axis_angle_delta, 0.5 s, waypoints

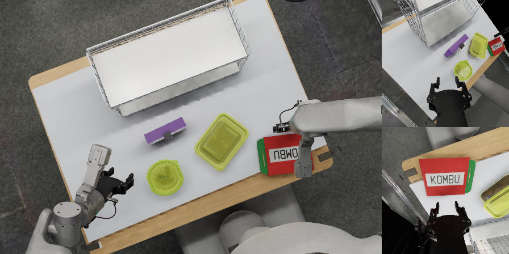R 267 -217 52, -1 1 -100, 26 96 1, 51. L 325 275 152, 25 -45 -86, -61 -76 22, 51. Camera 285 88 1378, 7 -3 -100, -38 -92 0

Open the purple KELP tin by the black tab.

right position: 0.0 0.0 0.0; rotation: 0.51 0.07 -0.86 0.1; gripper: 5.0
left position: 4.0 0.8 -1.7; rotation: -0.44 -0.48 -0.76 25.1; gripper: 5.2
